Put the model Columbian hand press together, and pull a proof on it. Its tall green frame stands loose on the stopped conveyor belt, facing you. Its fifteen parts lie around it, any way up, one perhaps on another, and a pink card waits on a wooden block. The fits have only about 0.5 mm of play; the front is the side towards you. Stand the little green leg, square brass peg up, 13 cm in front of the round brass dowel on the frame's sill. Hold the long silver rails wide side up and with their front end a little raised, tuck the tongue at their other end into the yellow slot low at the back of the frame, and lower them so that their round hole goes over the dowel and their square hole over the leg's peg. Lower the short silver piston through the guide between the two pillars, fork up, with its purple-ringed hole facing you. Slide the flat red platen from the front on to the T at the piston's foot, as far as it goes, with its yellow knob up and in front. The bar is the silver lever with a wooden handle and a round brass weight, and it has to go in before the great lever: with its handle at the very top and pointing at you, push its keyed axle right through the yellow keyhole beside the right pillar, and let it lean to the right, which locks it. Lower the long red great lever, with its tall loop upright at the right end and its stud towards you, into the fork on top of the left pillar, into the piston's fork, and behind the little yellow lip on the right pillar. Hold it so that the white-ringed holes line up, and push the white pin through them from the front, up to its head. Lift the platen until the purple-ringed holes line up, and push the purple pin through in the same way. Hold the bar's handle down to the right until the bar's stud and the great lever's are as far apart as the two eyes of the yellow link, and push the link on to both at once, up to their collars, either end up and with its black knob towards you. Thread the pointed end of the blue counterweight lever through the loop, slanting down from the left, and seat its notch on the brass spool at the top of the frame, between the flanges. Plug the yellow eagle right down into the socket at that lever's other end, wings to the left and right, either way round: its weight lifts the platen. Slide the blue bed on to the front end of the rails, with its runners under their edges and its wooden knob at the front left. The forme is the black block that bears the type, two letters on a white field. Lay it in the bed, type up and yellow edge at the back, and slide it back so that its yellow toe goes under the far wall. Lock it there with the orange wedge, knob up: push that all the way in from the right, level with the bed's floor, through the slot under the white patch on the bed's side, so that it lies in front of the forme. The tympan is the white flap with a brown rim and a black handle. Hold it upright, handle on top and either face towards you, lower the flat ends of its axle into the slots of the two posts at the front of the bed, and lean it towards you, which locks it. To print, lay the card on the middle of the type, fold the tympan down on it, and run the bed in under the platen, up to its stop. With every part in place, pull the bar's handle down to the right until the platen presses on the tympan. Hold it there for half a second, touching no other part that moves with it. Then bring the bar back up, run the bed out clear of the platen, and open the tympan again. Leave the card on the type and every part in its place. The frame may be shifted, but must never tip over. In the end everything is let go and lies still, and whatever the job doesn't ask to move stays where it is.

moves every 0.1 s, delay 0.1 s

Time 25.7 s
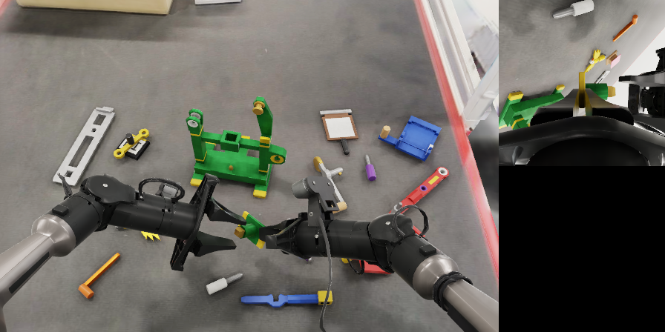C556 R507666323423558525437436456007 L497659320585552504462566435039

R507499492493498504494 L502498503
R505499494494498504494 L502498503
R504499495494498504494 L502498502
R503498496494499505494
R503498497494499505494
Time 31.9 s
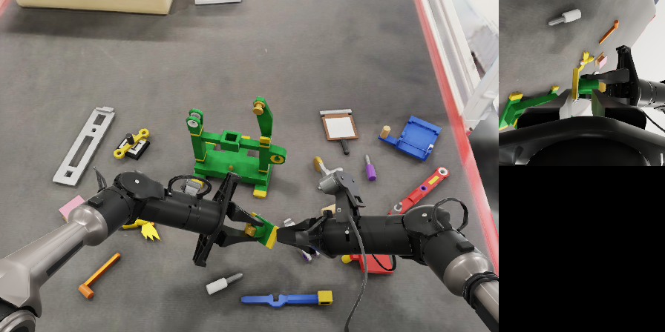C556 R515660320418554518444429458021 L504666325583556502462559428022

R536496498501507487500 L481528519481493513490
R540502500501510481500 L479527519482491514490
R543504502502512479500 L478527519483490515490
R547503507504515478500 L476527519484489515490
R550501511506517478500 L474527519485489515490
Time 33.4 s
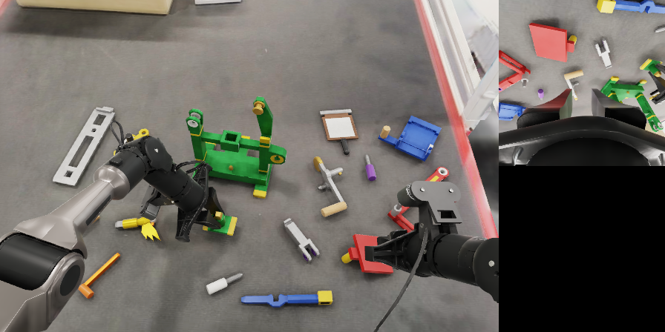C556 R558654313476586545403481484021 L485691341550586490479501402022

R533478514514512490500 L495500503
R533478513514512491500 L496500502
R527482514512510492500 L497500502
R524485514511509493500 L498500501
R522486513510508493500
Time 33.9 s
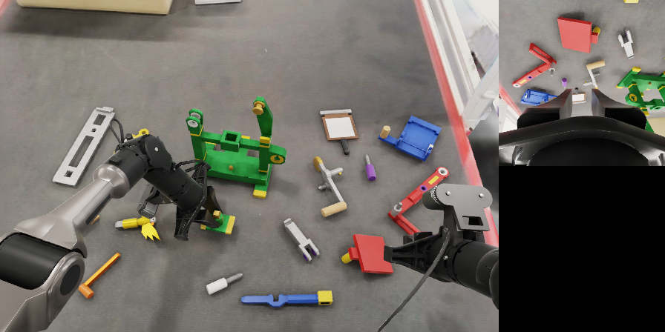C556 R565649312488584552401490493021 L484691342549587490480501402022

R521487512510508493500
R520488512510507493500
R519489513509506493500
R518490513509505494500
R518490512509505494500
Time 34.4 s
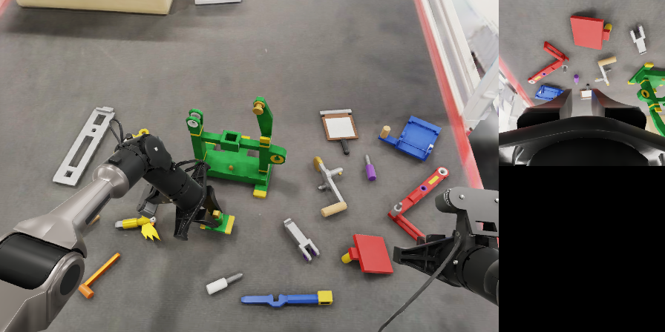C556 R569647310494584554400493499021 L484691342549587490480501402022

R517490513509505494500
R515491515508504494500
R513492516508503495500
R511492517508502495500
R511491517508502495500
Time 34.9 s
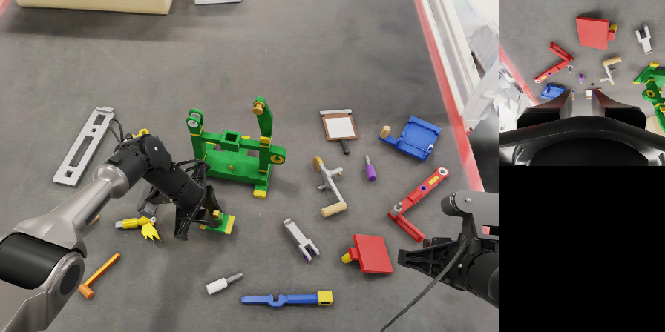C556 R570647309496583555400495502021 L484691342549587490480501402022

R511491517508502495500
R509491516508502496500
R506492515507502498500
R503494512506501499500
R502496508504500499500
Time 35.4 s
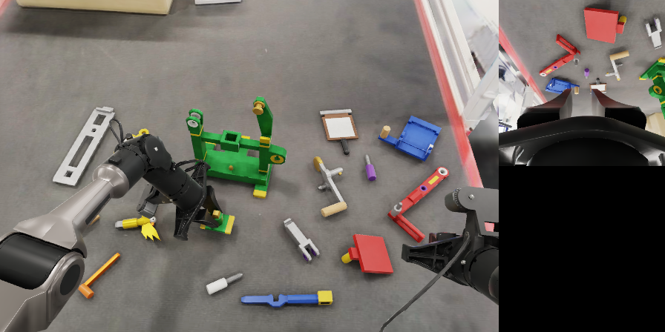C556 R573645312501581559400499503021 L484691342549587490480501402022

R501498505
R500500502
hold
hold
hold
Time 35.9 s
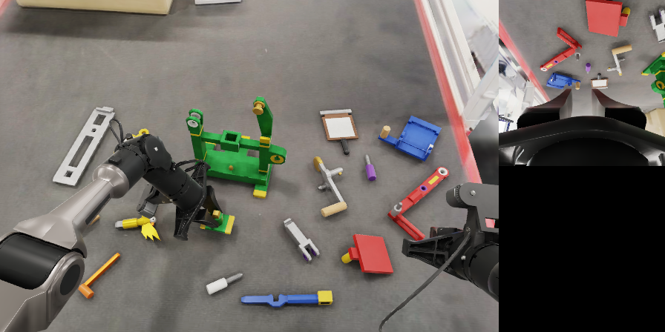C556 R573645313501579561400499503021 L484691342549587490480501402022

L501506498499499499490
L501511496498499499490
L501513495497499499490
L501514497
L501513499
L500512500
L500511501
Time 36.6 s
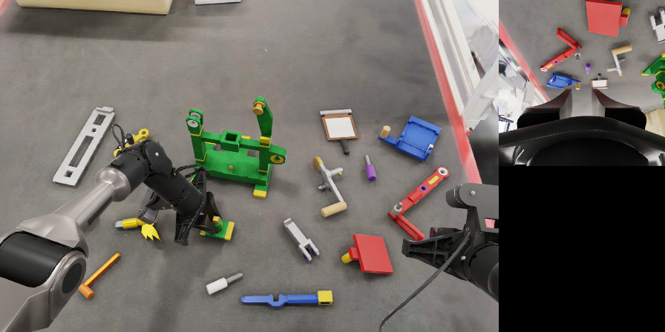C556 R573645313501579561400499503021 L484695340549586488481497402022

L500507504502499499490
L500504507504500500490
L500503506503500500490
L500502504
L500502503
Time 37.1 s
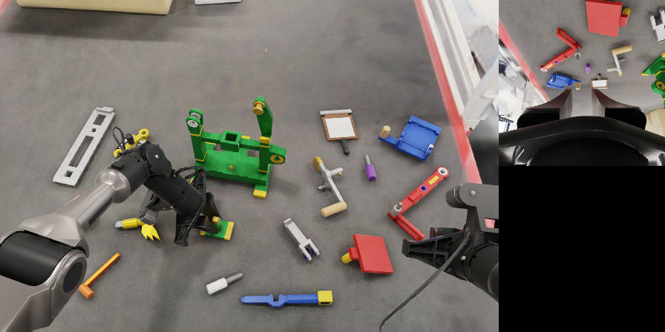C556 R573645313501579561400499503021 L484696341549587489480499402022

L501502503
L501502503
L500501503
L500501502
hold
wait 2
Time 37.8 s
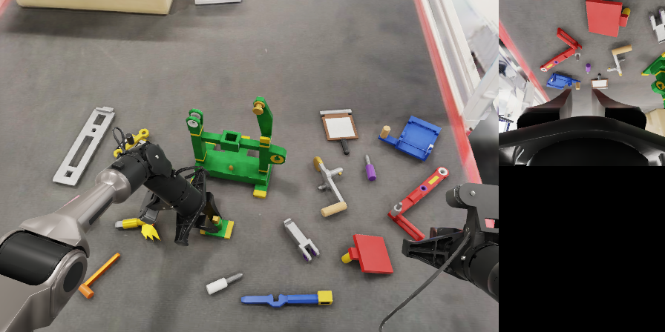C556 R573645313501579561400499503021 L484696341549587490481500402022

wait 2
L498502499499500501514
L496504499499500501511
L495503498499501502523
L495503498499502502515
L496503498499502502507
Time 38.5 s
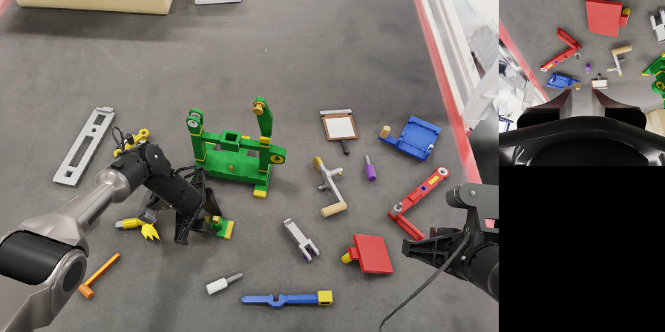C556 R573645313501579561400499503021 L483696342549587491481500402043

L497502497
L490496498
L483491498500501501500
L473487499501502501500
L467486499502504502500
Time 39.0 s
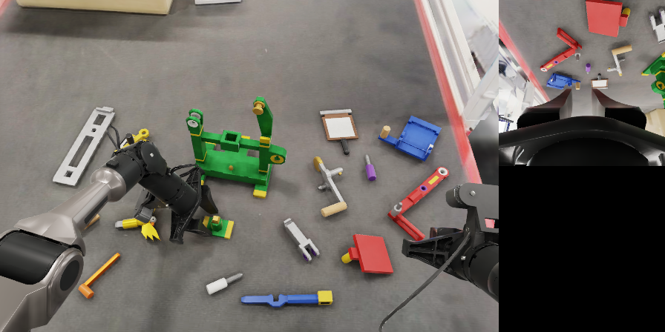C556 R573645313501579561400499503021 L480695343549587491481501402046

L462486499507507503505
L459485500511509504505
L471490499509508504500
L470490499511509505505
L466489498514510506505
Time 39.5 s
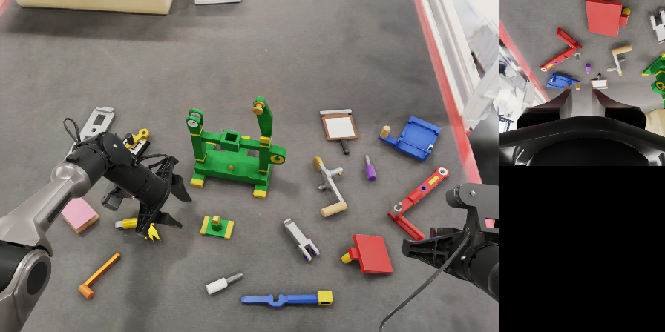C556 R573645313501579561400499503021 L466689344547588498474512404052

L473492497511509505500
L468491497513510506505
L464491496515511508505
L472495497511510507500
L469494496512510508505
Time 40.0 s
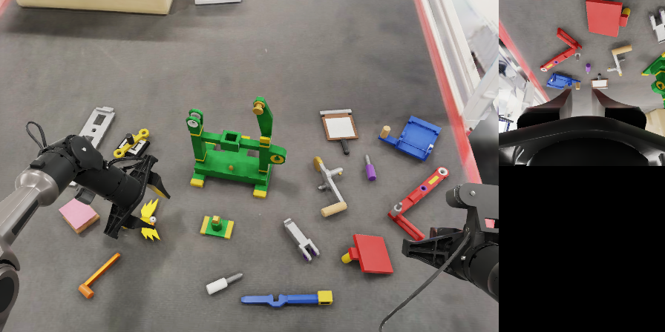C556 R573645313501579561400499503021 L455683342543590507460526412060

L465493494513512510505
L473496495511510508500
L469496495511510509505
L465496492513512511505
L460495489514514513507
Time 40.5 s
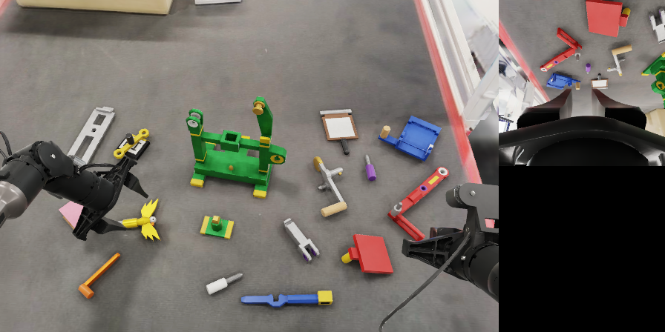C556 R573645313501579561400499503021 L444679340538591516447536423068

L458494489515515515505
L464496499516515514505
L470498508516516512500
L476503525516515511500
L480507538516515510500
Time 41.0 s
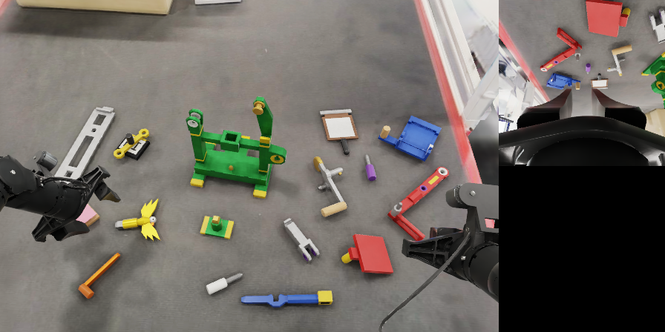C556 R573645313501579561400499503021 L430674337530591529428542445076

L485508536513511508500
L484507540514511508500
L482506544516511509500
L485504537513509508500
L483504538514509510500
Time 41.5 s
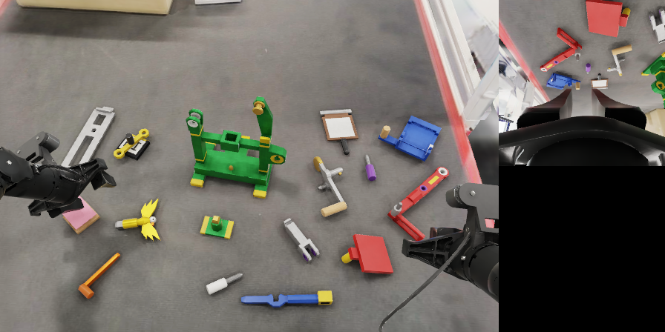C556 R573645313501579561400499503021 L426676350530587539417544466076

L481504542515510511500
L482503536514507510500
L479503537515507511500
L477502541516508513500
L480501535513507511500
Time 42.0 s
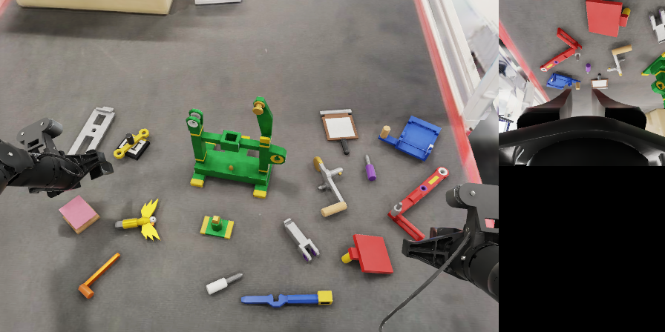C556 R573645313501579561400499503021 L421679362528583549410540484076

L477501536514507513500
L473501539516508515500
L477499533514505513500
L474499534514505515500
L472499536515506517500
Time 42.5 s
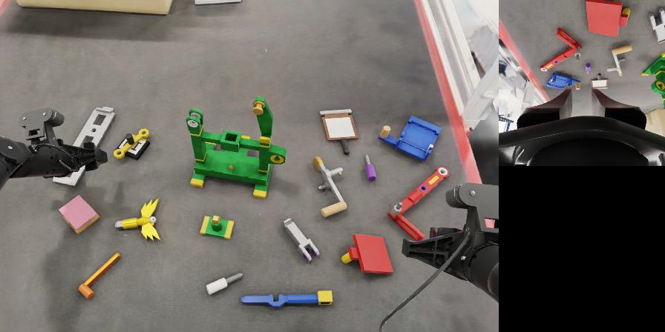C556 R573645313501579561400499503021 L414682373524578557404529501076

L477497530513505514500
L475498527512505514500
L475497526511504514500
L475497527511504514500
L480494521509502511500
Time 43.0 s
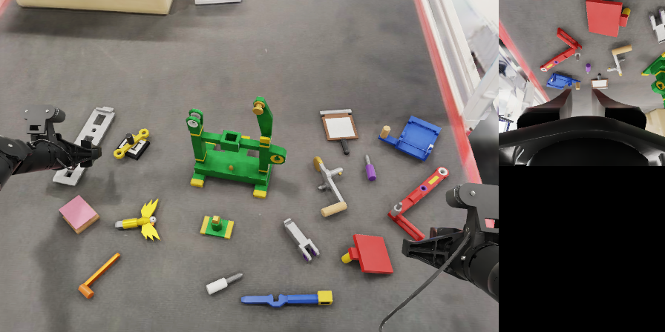C556 R573645313501579561400499503021 L408686382520574564402515514076

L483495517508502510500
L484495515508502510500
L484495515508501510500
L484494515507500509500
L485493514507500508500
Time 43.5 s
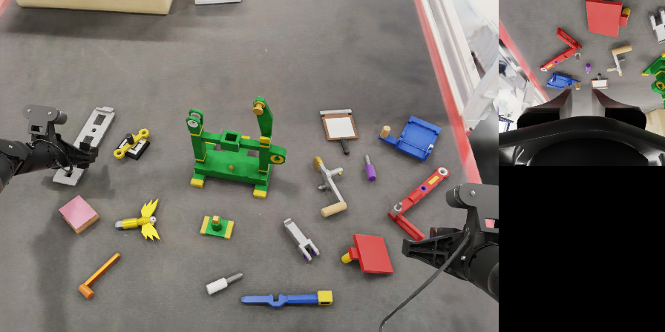C556 R573645313501579561400499503021 L404690385518573566402506520076

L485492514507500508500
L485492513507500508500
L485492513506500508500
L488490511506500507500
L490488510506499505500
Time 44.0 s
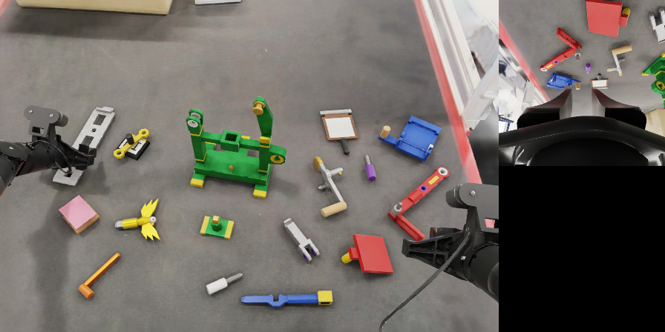C556 R573645313501579561400499503021 L402693387517572567403501523076

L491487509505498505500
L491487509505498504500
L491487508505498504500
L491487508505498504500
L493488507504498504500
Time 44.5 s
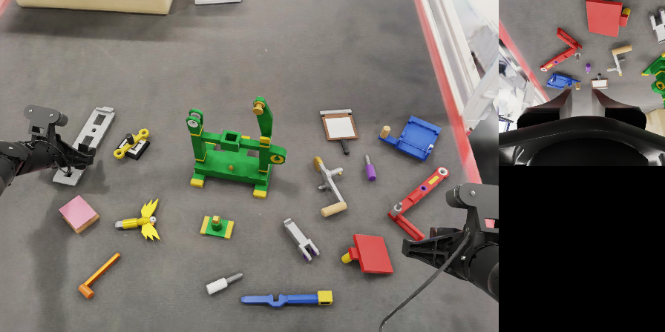C556 R573645313501579561400499503021 L401692388515571569403499523076

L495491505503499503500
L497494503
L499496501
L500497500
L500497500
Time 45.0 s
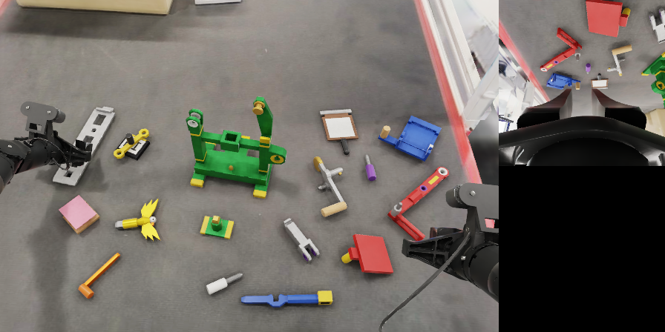C556 R573645313501579561400499503021 L399690390513570571402496522076

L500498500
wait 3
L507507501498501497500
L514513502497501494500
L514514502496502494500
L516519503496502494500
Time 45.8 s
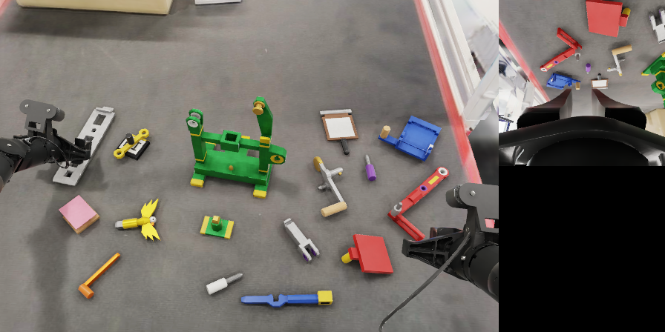C556 R573645313501579561400499503021 L399690391513569571402496522076

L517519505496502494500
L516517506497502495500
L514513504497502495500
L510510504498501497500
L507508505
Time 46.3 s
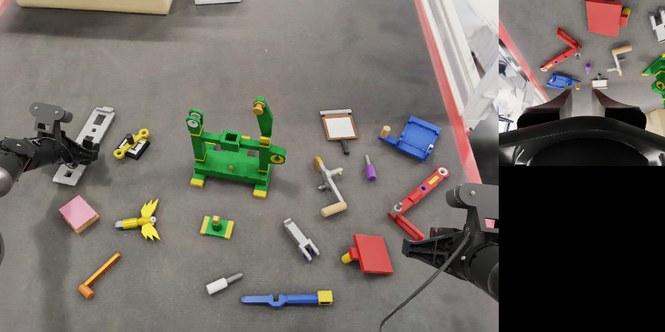C556 R573645313501579561400499503021 L402695393516570569403500523076

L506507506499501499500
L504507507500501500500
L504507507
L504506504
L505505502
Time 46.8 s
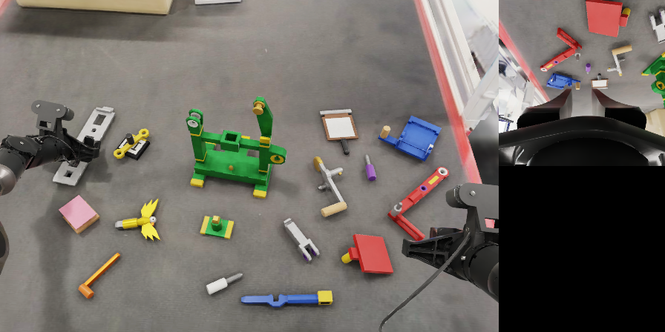C556 R573645313501579561400499503021 L401696396516570570403499523076

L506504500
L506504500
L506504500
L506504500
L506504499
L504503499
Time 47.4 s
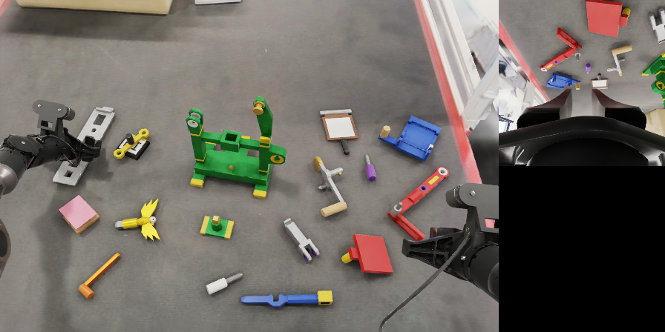C556 R573645313501579561400499503021 L402696396516570570403499523076

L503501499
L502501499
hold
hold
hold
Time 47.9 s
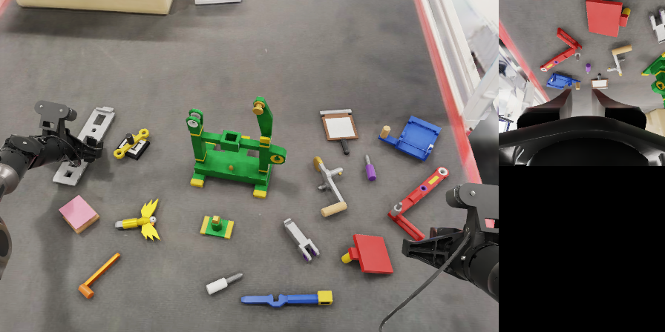C556 R573645313501579561400499503021 L403697396517570569403500523076

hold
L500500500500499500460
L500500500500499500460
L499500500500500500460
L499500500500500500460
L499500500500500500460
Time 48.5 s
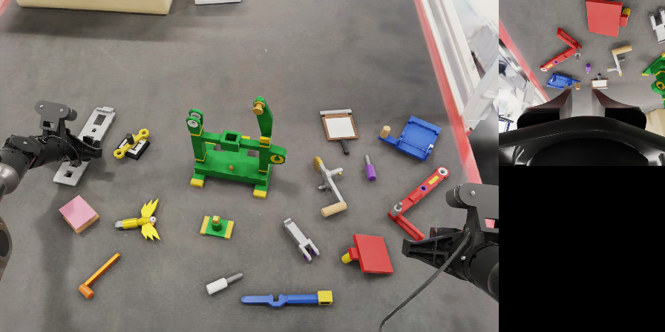C556 R573645313501579561400499503021 L403697396517570569403500523055

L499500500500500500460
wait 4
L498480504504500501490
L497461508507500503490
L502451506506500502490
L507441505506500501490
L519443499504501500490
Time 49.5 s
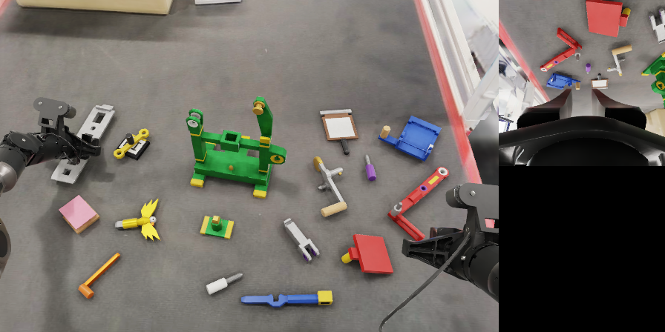C556 R573645313501579561400499503021 L403691396517570569403500524055

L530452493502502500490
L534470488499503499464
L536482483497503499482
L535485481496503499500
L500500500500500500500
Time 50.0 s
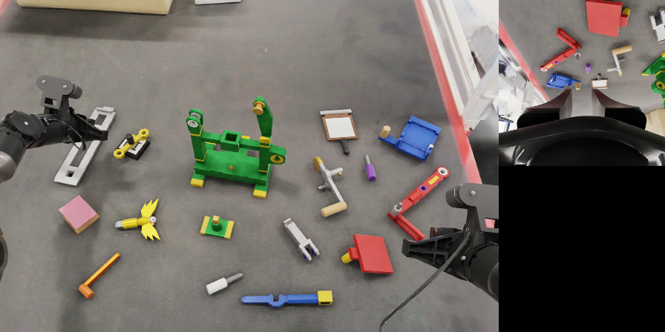C556 R573645313501579561400499503021 L415676393520570569404500528000

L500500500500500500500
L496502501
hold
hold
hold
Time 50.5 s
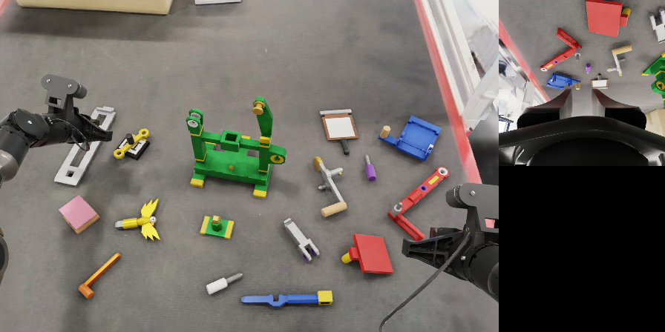C556 R573645313501579561400499503021 L417675392521570568404501529000

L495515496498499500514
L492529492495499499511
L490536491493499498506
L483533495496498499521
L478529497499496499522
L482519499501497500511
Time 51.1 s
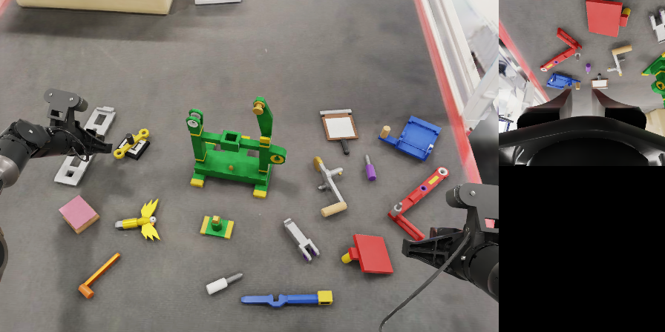C556 R573645313501579561400499503021 L414685388522574563404504528027

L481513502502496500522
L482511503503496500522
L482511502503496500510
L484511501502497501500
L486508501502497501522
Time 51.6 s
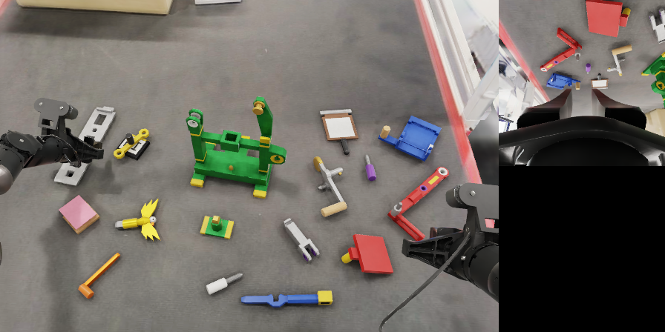C556 R573645313501579561400499503021 L408689388519573566403504524054

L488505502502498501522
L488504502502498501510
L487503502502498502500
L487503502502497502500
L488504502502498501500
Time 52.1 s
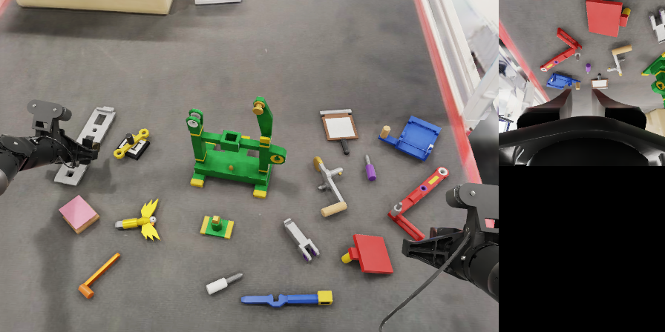C556 R573645313501579561400499503021 L404689389516571569403501522075

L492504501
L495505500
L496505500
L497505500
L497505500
